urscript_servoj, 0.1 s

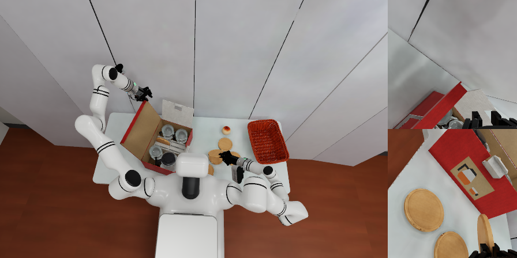R joints -11 88 -112 -95 100 42 -143, 293 -156 111, 46 68 -58, 66 18 73, 7. L joints -71 -53 115 46 -101 -92 -49, 483 258 391, 31 -30 -90, 52 -75 42, 22. Camera -180 -20 1355, 46 3 -89, 7 -100 1
servoj([-0.1912, 1.5296, -1.9629, -1.6626, 1.7504, 0.7301, -2.4986]) # right
rq_move(226) # right
servoj([-1.2313, -0.9219, 2.0001, 0.8113, -1.7637, -1.6116, -0.8498]) # left
rq_move(164) # left

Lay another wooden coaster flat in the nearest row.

servoj([-0.5547, 1.6584, -1.8903, -1.6564, 1.8577, 0.7433, -3.0478]) # right
rq_move(255) # right
